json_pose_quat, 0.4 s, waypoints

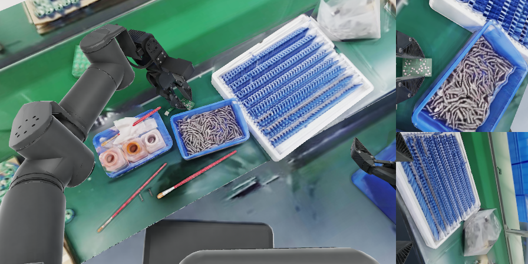R 369 -337 222, 78 20 -59, 24 -97 -1, 108. L 486 121 34, -24 -43 -87, -88 47 1, 29. Camera 161 56 854, 27 2 -96, 8 -100 0
{"right": {"position": [0.369, -0.337, 0.222], "rotation": [0.057, -0.885, -0.106, -0.449], "gripper": 0.108}, "left": {"position": [0.486, 0.121, 0.034], "rotation": [0.222, 0.498, -0.828, 0.128], "gripper": 0.029}}

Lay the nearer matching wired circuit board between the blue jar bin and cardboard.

{"left": {"position": [0.499, 0.126, 0.093], "rotation": [0.187, 0.667, -0.699, 0.179], "gripper": 0.000}}
